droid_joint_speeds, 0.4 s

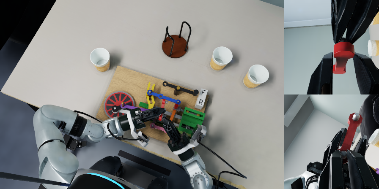R joints -11 -47 27 -10 102 15 38, 262 -33 164, 47 81 34, 52 5 -85, 7. L joints -53 52 -90 -27 38 36 32, 284 -13 167, 66 -74 16, 19 -4 -98, 23. Camera 61 -52 944, 30 14 -94, 43 -90 0

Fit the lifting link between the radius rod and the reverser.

[0.00, 0.00, 0.00, 0.00, 0.00, 0.00, 0.00, 1.00, 0.00, 0.01, -0.01, -0.02, 0.01, 0.01, -0.01, 0.79]
